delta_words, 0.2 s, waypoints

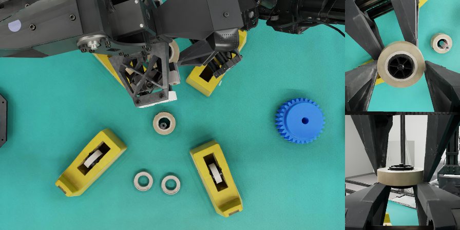R -13 490 103, -76 -38 -54, -58 1 81, 22. L -19 465 100, 25 97 5, 22 0 -97, 47. Camera 722, 0 100 2, 100 0 0

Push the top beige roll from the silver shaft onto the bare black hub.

R up 2 tipaway 0 close 22 L left 1 down 7 near 3 tipleft 1 close 45
